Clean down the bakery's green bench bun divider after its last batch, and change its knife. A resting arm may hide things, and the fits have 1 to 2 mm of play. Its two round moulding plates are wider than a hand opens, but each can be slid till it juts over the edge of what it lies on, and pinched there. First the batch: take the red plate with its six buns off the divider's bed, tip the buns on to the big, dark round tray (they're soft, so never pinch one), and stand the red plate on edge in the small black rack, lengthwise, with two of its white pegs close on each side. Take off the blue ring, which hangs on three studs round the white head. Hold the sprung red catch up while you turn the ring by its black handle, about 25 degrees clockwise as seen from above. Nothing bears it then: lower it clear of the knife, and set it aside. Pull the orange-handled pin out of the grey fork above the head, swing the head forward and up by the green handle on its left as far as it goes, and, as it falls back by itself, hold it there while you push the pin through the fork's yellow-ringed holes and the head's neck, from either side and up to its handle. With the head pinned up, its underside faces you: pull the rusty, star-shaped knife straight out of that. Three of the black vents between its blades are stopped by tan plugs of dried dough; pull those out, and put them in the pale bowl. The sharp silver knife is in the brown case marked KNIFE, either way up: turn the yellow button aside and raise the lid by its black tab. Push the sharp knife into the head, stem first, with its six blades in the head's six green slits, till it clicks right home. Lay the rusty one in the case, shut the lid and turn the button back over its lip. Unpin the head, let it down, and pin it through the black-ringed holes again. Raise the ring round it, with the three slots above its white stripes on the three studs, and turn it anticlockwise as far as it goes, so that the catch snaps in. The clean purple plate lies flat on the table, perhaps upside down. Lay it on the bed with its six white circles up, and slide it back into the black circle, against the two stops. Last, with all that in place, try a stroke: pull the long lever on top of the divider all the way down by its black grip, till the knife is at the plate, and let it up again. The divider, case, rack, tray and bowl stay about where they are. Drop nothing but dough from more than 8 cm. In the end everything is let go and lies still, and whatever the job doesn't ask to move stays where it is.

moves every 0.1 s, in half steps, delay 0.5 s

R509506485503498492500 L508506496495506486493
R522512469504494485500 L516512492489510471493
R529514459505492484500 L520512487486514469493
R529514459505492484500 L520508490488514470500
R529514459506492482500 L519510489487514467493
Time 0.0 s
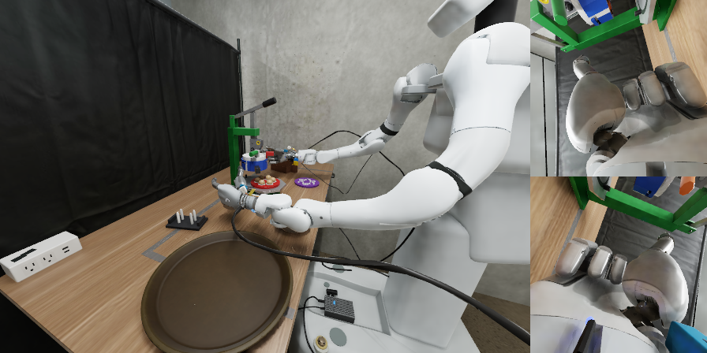C519 R496555510422480440562460432095e645539498 L466559423497488599411546503097e581538333

R529512459506494482500 L519510489487514467495
R529512459505494484500 L516506489488514470493
R529512456503492482500 L515504491488514470500
R529514459505492481500 L513506490486514469494
R528510461506492482500 L511504489486512469500
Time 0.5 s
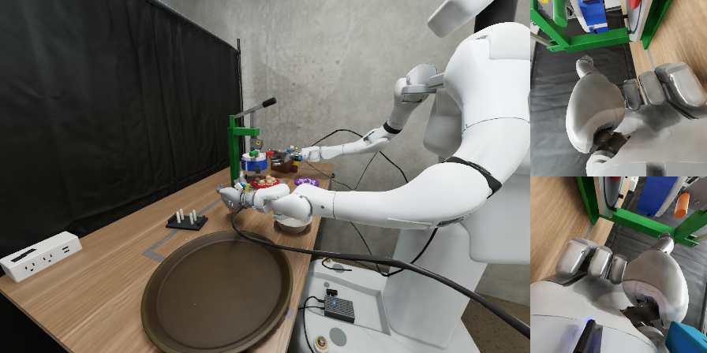C519 R502559502424494436559454434095e653536502 L471565422506497600429570506083e579532323

R528512461505492484500 L510506490486512469494
R526512460505492484500 L513510490487514467495
R526514460506494482500 L510510490487512467493
R527512458506494482500 L509510489487512467500
R529512456505492484500 L510510490489512469500
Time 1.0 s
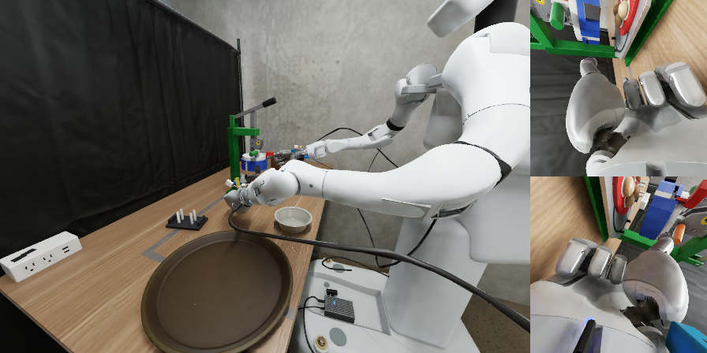C519 R509563492428509432555448435095e659532507 L476568419518505598453588504071e571524319

R529512456505492484500 L509512492487512467500
R525512461505492484500 L517520511488512470500
R521508466505492486500 L519522525491510475500
R514504475505494491500 L519520527493508482500
R510504480503496492500 L513516523495504491479
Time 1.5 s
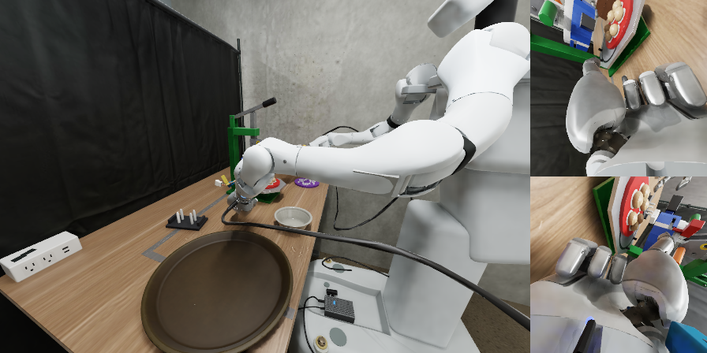C519 R514566483433522429551443435095e661529510 L480572417531508595479598499060e560517323

R511504483502498494500 L509512522498502499479
R508502486502498494500 L508510519500500500493e496496502
R507502488 L508510516e496494499
R505500491501498496500 L504512508
R505502491 L504508508
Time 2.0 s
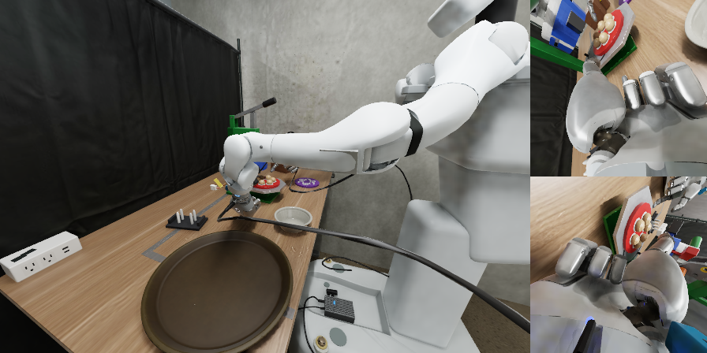C519 R520570476441532426547440436095e660527512 L485577420540508591500600492053e550510334

R505500491502498497500 L503506512
R505502491 L506506515
R503498492 L504504511
L502502504
Le496492499
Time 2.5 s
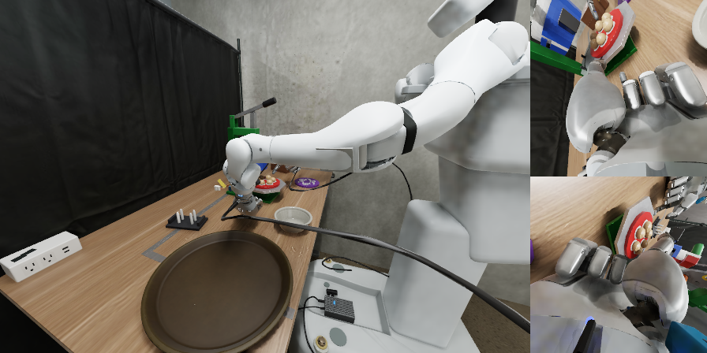C519 R522571473443536426545438436095e659527512 L487579423540508591501600491037e549510335

L499498504e496492499
L497502498
L497502498
L497502498
L497500498
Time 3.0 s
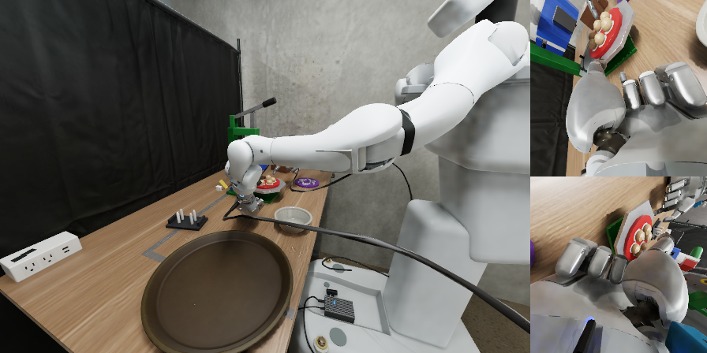C519 R523571471444537426545438435095e659527512 L488580426540507591501600492037e549511336

L497500498
L497500498
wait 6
R492510484
R484518468
R483516459
R485510463
R485504471
R485502473
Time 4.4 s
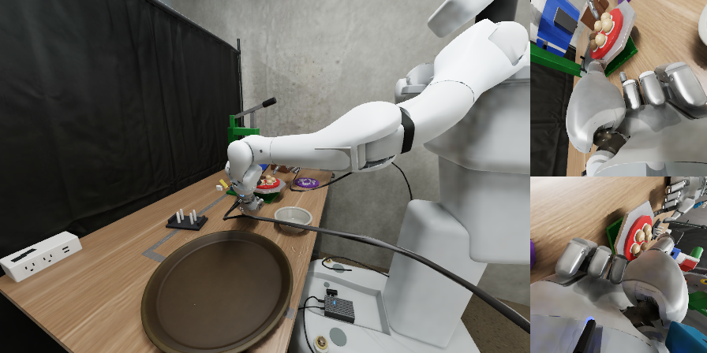C519 R522571471444537426545439435095e658528512 L488580426540508591501600491037e549510336

R487502475
R488502473
R486500472
R486502472
R492502481
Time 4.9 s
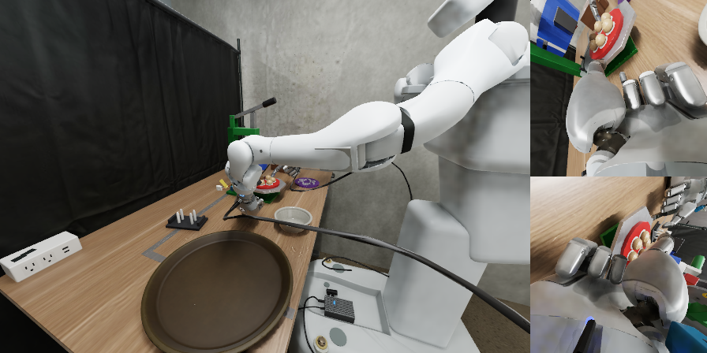C519 R519573464444537426545438435095e654532508 L488580426540508591500600491037e549510336

R492502484
R491502485
R492500481
R493500482
R492502484
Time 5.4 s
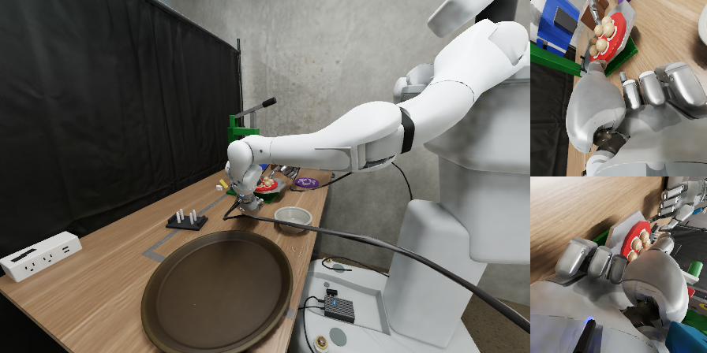C519 R516573458444537426545438435095e650534505 L488580426540508591500600491037e549510336

R492502484
R493502487
R496500489
R498500496
hold
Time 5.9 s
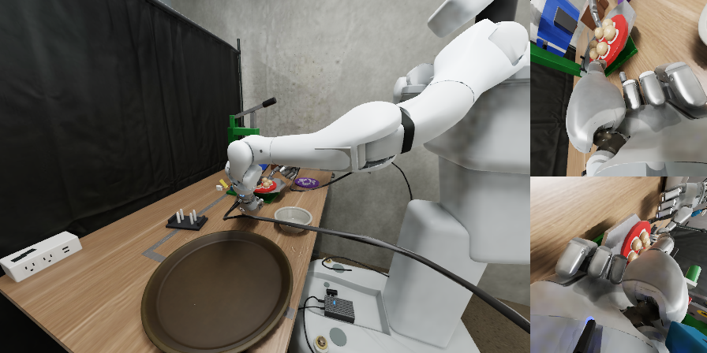C519 R515573455444537426545438435095e648535503 L488580426540508591500600491037e549510336

hold
hold
hold
hold
R516498522 L507500508500500500495
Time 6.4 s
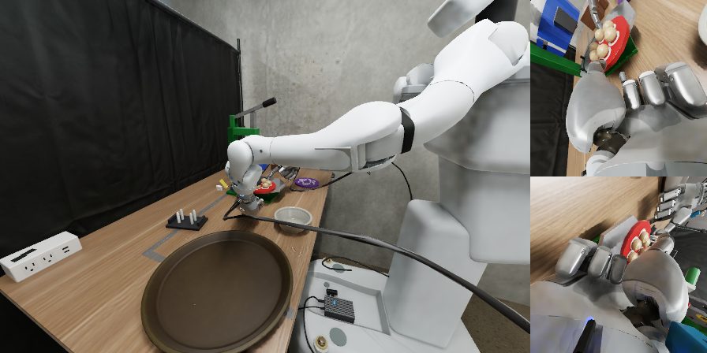C519 R514573453444537426545438435095e648535503 L488580426540508591500600491037e549510336

R532494547 L513500515500500500495
R540492569 L523498523
R525492547 L519500517
R527490544502500504500 L520498520501502498495
R535486550501500508500 L521498521501502498495e500498497
R541488565504502508500 L525498527e501498496
R537480551507502520500 L516504512
R529472540510502533500 L508502506
R529478525510500536487 L505500504500500500473
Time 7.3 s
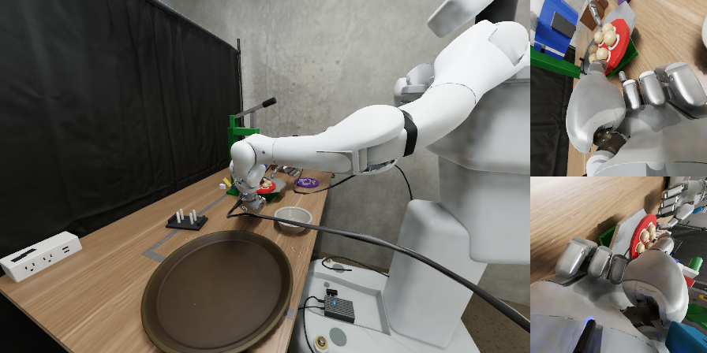C519 R521572463444536425546439436095e657530509 L490580428540509591500600490030e550512335

R525486520508500532487 L503500502501500498473
R519496512504500518495 L503500502
R516496512503502515486
R510488513505502519485 Le495488494
R510490513505502519495 Le493486492
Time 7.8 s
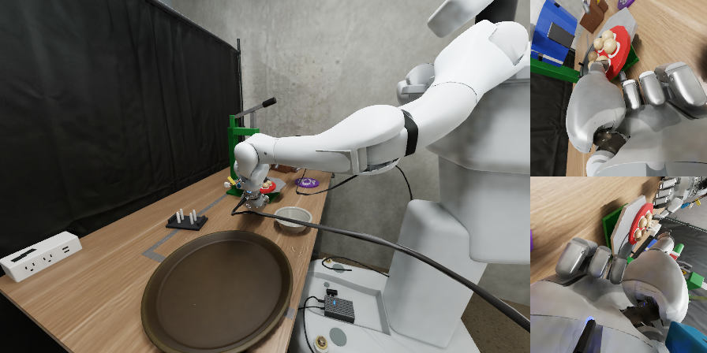C519 R527565475437529428556453432091e670524512 L493580432540508591500600491018e550511335

R510494510503500515500
R505500506501500508500
R502504504
hold
L503494500
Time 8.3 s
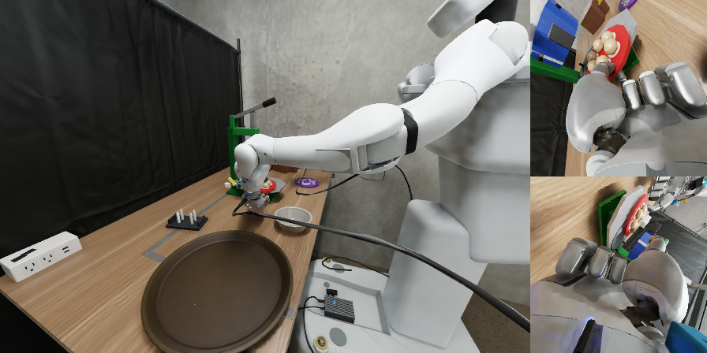C519 R530561478432520430564468430066e677524510 L493580432540507591501600492007e550511335

L501488498
L502482501
L500484503
L499488504
L500492503
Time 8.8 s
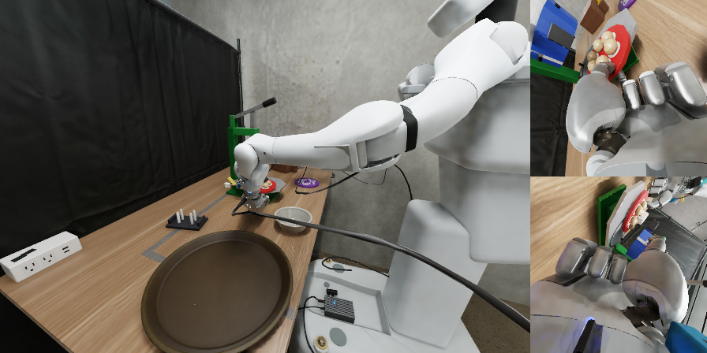C519 R531561479431517430565473429066e678525509 L493580432540508591501600491007e549510334

L500494503e496490495
L502494504
hold
L500496503
L499494504
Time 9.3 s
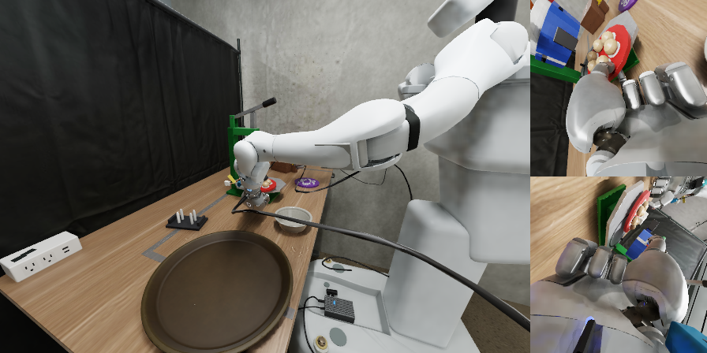C519 R531561479431517430565473429066e678525509 L493579431540508591501600491007e549509333

L499494504
L499494504
L500494503
L500496503
L500496503
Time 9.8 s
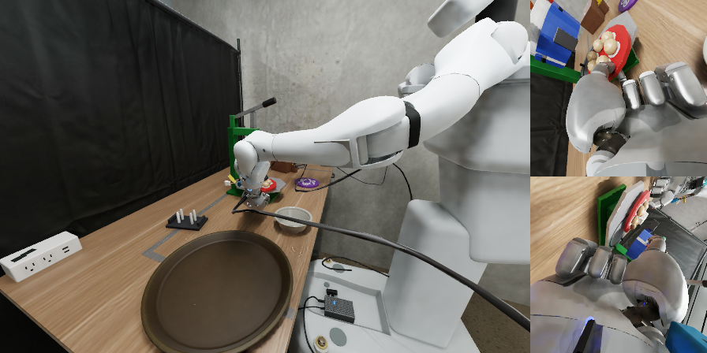C519 R531561479431517430565473429066e678525509 L493578431540508591501600491007e549508333

L500496503
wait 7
L491498475
L481494453
L470494434
L470492434
L473494436
L473494434
L474496429497494500496
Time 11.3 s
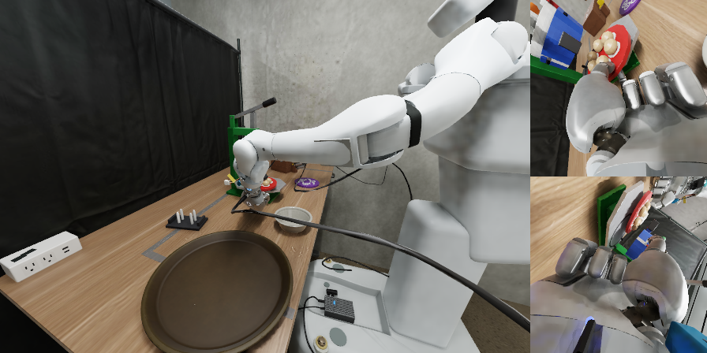C519 R531561479431517430565473429066e678525509 L493577430541507591501600492007e549507332

L473496426497492500496
L477498424500490500496
L480502424500488500496
L488506443498490499496
L490506444498488499496
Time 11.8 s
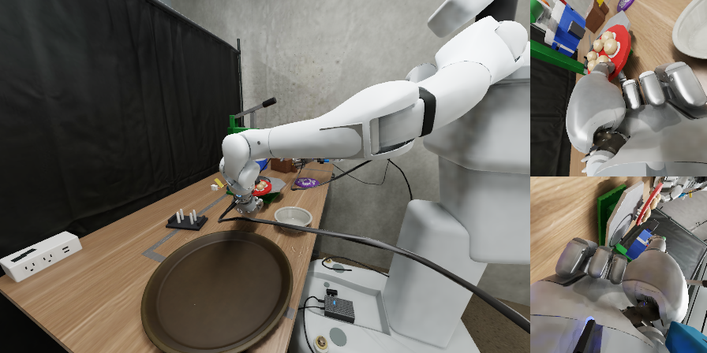C519 R531561479431517430565473429066e678525509 L486575412540507591501600492007e549502326

L490504437500484500496
L490508437497486500496
L493510437497486500496
L493506434500484500496
L493510437498486499496
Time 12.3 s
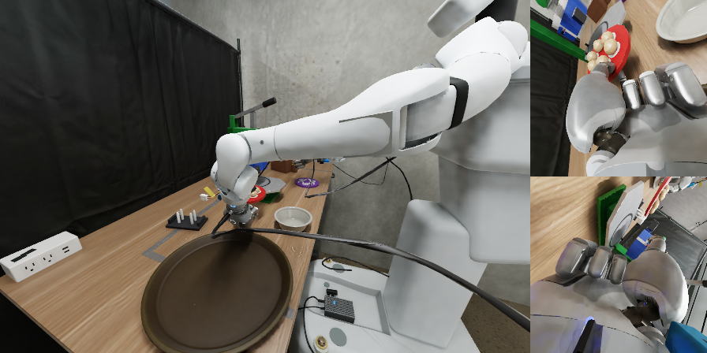C519 R531561479431517430565473429066e678525509 L482574398533507594502600492007e552500320

L494510435498486499496
L491506433500482500496
L492510435497484500496
L494512435497486500496
L493508434500484500496
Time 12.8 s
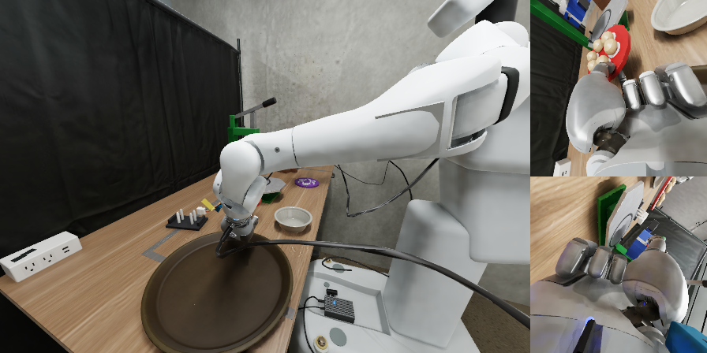C519 R531561479431517430565473429066e678525509 L479575384520507598503600492007e557498312

L493508437498484499496
L493510434498484499496
L492508428498482499496
L493508434497484500496
L493510434497484500496
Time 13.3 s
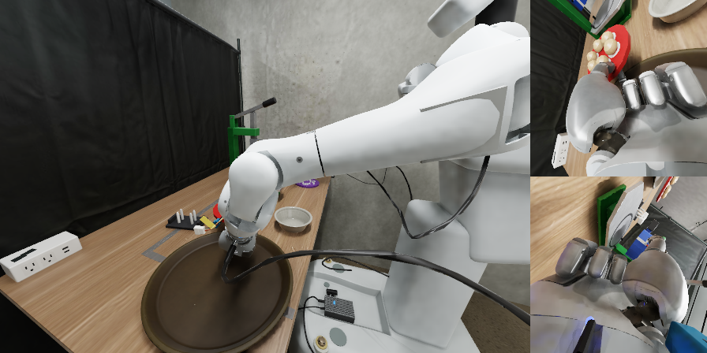C519 R531561479431517430565473429066e678525509 L477576370507507600504600493007e562496306

L493510431498484499496
L494510435497486498496
L493506434498484499496e517506491
L491506430500482500496e520508490
L493510437498484499496
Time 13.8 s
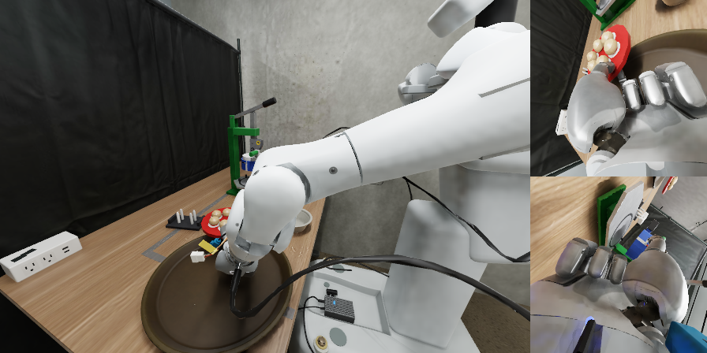C519 R531561479431517430565473429066e678525509 L475577355493507600505600493007e567494301

L495510438498484499496
L491506430500482500496
L493508434497486500496
L494506435496486502496
L492504438495484504496
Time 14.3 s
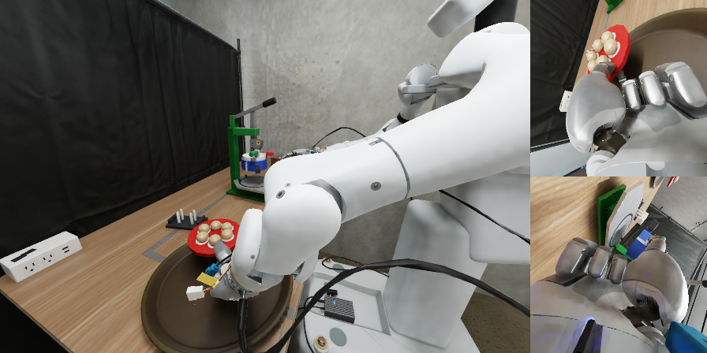C519 R531561479431517430565473429066e678525509 L473578339480507598507600494007e571494299

L496508436492486504496
L498506453484490511496e533490480
L498502466477494517496e541474473
L502496481473498522496
L507500488473500522496
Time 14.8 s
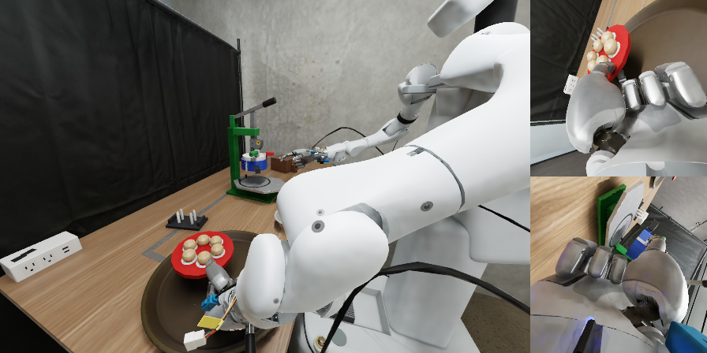C519 R531561479431517430565473429066e678525509 L471579326467507594506600495007e573493297

L510504493474500520496
L512504491474500520496
L506500492474500520496
L506500492474498520496e542522485
L503500492473498522496e548538484
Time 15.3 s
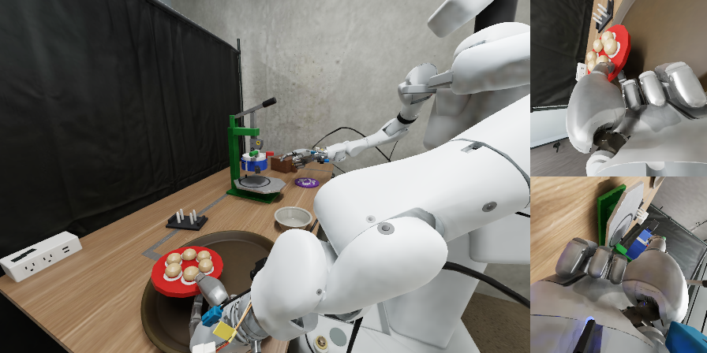C519 R531561479431517430565473429066e678525509 L468578316458518589491596475007e581488292

L500494493477496523496
L496490495479498524496
L499496492477500523496e532538497
L506506492481498515496e534544498
L502504494489496511496
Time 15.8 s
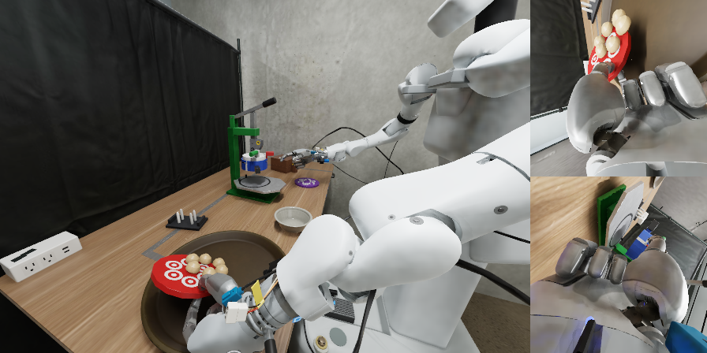C519 R531561479431517430565473429066e678525509 L469579313453531583475585454007e589488289

L499498502494500508496
hold
L503504500
hold
hold
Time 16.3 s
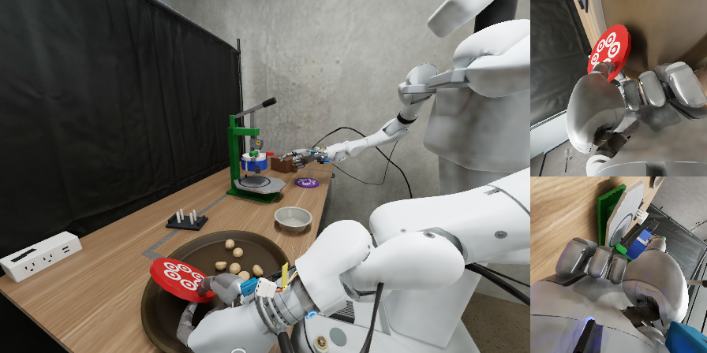C519 R531561479431517430565473429066e678525509 L468577311446537576461569439007e597496288

hold
hold
hold
hold
L493490512487506507496
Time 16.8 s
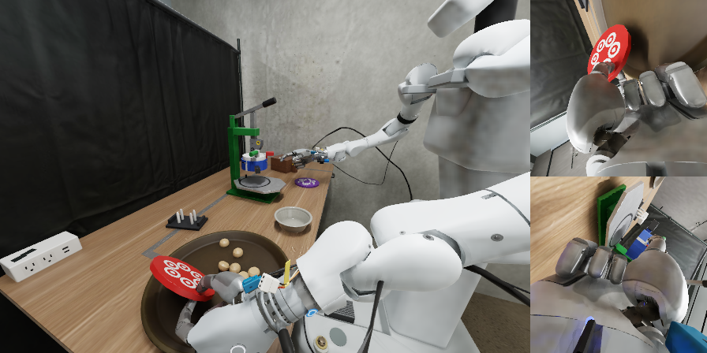C519 R531561479431517430565473429066e678525509 L468577311445537575460567438007e598497288

L486480527473514515496
L484476541471518518496
L484476541471518518496e501520506
L486478537471518518496e506526505
L484476533474516518496
L483472535471518518496
L483474538470518520496e492512507
L483476538470518520496e497520508
L484478533472516516496
